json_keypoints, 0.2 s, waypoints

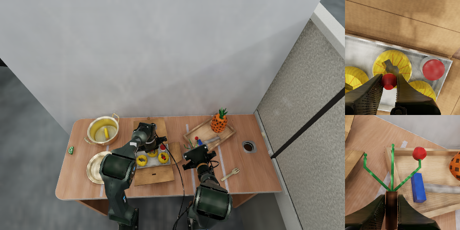R 280 -167 60, 77 9 -63, 32 -91 25, 14. L 307 56 51, 3 -3 -100, 37 -93 4, 17. Camera -122 -37 1001, 56 -2 -83, -3 -100 0
{"right": {"points": [187.6, -178.5, 135.7, 274.4, -151.7, 55.5, 285.2, -182.6, 64.0]}, "left": {"points": [303.0, 58.6, 170.4, 313.8, 38.2, 51.2, 300.2, 72.8, 49.8]}}

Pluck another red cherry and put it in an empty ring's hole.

{"right": {"points": [187.6, -178.5, 135.6, 275.1, -153.8, 55.9, 284.4, -180.5, 63.2]}, "left": {"points": [303.9, 57.5, 160.7, 315.1, 37.7, 41.7, 302.5, 69.5, 40.1]}}
